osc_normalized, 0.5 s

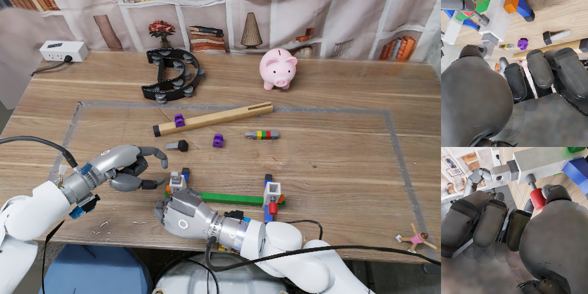R 382 119 96, 73 31 -61, -5 -87 -50, 19, tips -35 -151 232, -35 -178 232, -9 -140 134, 11 -142 126, 27 -153 114. L 435 146 147, -2 -73 -68, 100 -2 0, 28, tips -40 150 227, -39 186 227, -13 148 138, 9 151 137, 24 157 119. Camera 111 -3 786, 53 2 -85, 3 -100 0

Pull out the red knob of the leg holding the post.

[0.020, 0.002, 0.005, 0.005, -0.001, 0.008, 0.32, -0.016, 0.030, 0.010, -0.009, -0.028, 0.008, 0.000, 0.000, 0.000, 0.000, 0.000, 0.000, 0.000, 0.000, 0.000, 0.000, 0.000, 0.000, 0.000, 0.000, 0.000, 0.34, 0.000, 0.000, 0.000, 0.000, 0.000, 0.000, 0.000, 0.000, 0.000, 0.000, 0.000, 0.000, 0.000, 0.000, 0.000]
